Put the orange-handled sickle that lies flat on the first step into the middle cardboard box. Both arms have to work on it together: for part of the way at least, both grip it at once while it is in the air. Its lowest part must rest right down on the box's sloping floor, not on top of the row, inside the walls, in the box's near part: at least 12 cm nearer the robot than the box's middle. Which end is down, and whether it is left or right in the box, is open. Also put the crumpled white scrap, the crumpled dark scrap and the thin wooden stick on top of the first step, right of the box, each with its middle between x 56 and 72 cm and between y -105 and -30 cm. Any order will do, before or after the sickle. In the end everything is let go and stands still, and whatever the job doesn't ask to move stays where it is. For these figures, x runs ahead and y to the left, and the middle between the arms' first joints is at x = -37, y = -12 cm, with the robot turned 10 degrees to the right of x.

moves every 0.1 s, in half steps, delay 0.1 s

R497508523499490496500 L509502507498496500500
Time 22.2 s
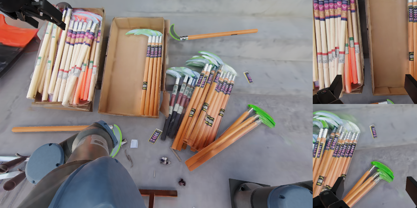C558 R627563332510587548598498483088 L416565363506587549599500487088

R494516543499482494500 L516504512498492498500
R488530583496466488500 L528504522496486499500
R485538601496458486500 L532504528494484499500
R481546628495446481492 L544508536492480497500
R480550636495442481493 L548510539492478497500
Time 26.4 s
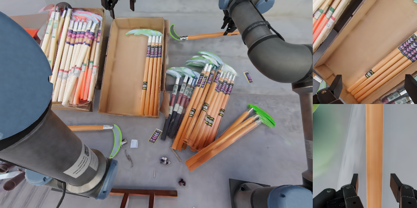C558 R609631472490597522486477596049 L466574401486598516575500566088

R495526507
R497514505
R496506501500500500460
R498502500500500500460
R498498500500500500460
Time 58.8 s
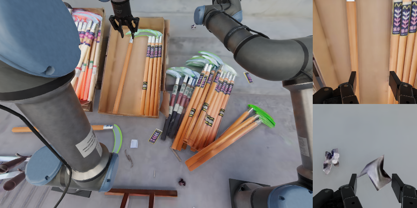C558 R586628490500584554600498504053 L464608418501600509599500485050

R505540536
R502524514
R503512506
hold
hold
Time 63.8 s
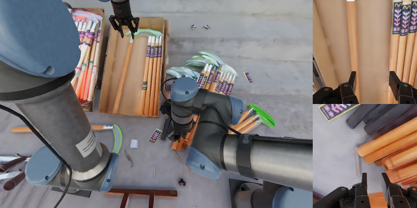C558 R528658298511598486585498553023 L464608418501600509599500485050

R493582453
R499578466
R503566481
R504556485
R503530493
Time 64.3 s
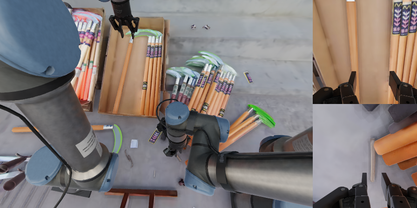C558 R526675289512598484583499555023 L464608418501600509599500485050

R501512496
hold
hold
R502510498
R503520495500498500500
R505526495
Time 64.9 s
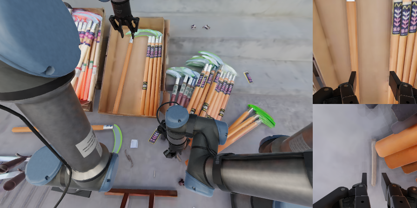C558 R527678288512598484583499555023 L464608418501600509599500485050

R503524495
R504518497
R504516497
R502508500
R500504500
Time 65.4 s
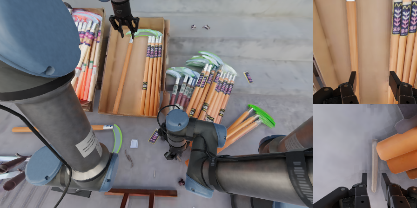C558 R527683287512598484583499556023 L464608418501600509599500485050

R500500500500498500477
R500500498500498500477
R500500498500500500478
R500500500500500500492
R500500500500500500493
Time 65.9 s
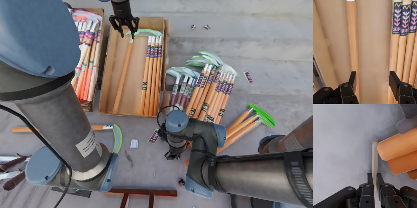C558 R527684287512598484583499556008 L464608418501600509599500485050

R500500500500500500493
hold
hold
R489484494
R478468485
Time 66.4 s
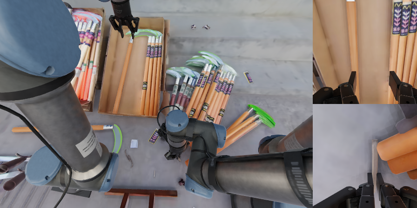C558 R527684287512598484583499556008 L464608418501600509599500485050

R470432488
R473410498
R480388513500498500493
R483386523
R501392559506490497493
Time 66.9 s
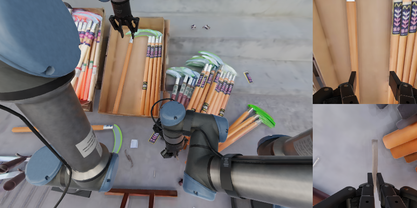C558 R523666287513598484582499557008 L464608418501600509599500485050

R513402589512484496493
R530418621515478494493
R535428630517478493493
R543438637517476491493
R545442637517476491493
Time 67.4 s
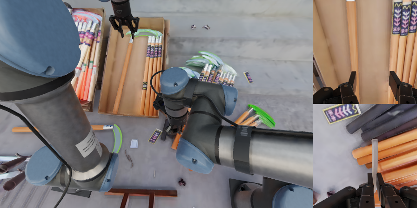C558 R527646309519598495573489567008 L464608418501600509599500485050

R551448638515476492493
R555452639515478492493
R561460639513480492493
R563464638513480492493
R571472635513482494493
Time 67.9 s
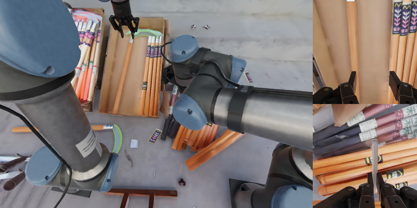C558 R539635341524596511559477577008 L464608418501600509599500485050

R575476635513482494493
R578480634511484494493
R577482636509484495493
R578482634509486495493
R578484634511486494493
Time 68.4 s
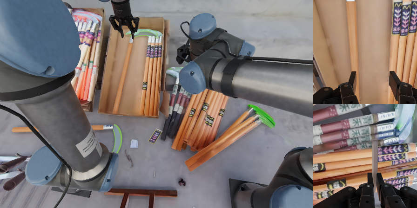C558 R555630368526594522548468582008 L464608418501600509599500485050

R580482634511484494493
R578484634511484494493
R578482634509484495493
R578484634511486494493
R580482634511484494493
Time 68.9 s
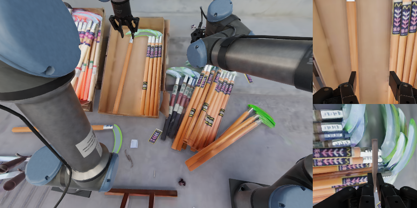C558 R574626402527590534535458584008 L464608418501600509599500485050

R580484634511484494493
R580484634509484495493
R578484634509486495493
R578484632511484494493
R578484634511484494493
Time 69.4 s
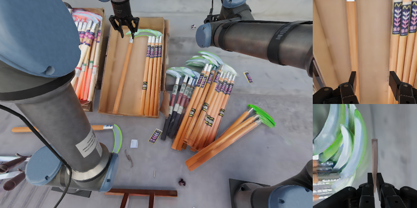C558 R592622433526586545522450584008 L464608418501600509599500485050

R578484634511484494493
R578484634509486495493
R574490629509486495493
R569496627510486497493
R556512619508490497493
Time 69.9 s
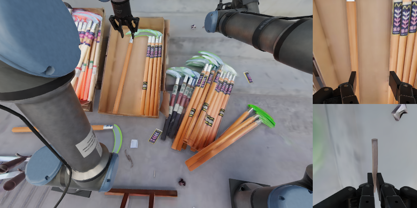C558 R610618463524580555510442581008 L464608418501600509599500485050

R547526614504494497493
R531542603
R527548597
R519550586
R518550580
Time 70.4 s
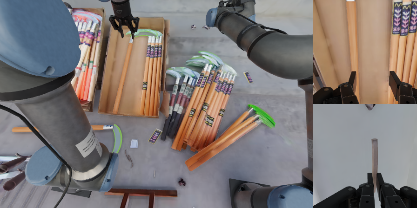C558 R618625487523579558506440580008 L464608418501600509599500485050

R510546555
R505542534
R502524512
R501510506
hold
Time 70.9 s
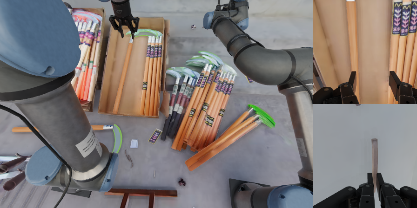C558 R620633497523579558506440580008 L464608418501600509599500485050

R502504500
hold
hold
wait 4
R500502500500500500517
R500502500500500500517
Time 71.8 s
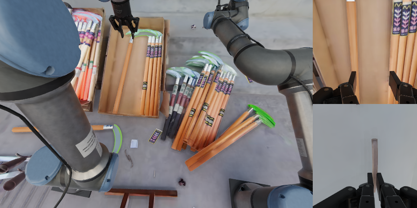C558 R620633497523579557506440580008 L464608418501600509599500485050

R500500500500500500517
R500498500500500500508
R500480486
R500462474
R499432454
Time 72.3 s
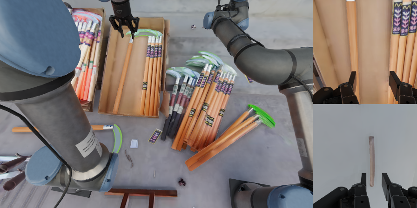C558 R620633496523579557506441580025 L464608418501600509599500485050

R500414445
R498406434
R498408434
R498412432
R498416432
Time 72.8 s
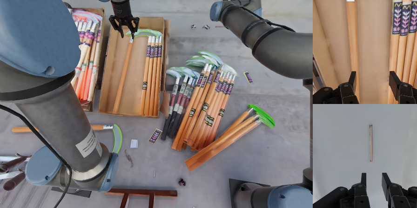C558 R621618484523579557506441580025 L464608418501600509599500485050

R498430444
R498442456
R499466478
R498482488
R498494500
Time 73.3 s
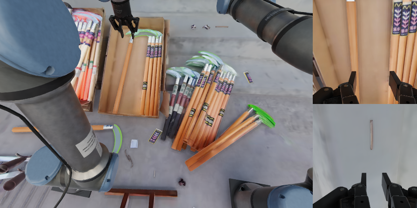C558 R621604472523579557506440580025 L464608418501600509599500485050

R498494500
R498492500
R498494500
R498494500
R498496500
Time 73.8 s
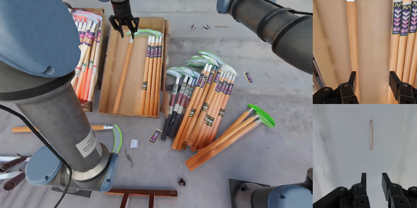C558 R621604472523579557506440580025 L464608418501600509599500485050

hold
hold
hold
hold
hold
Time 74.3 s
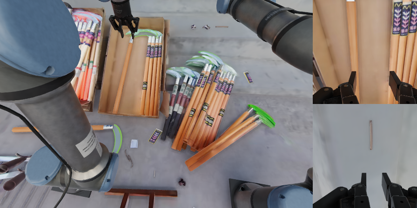C558 R621603472523579557506440580025 L464608418501600509599500485050

hold
hold
hold
hold
hold
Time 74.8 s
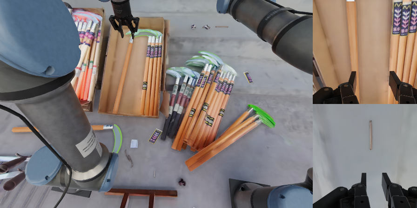C558 R621603472523579557506440580025 L464608418501600509599500485050

done
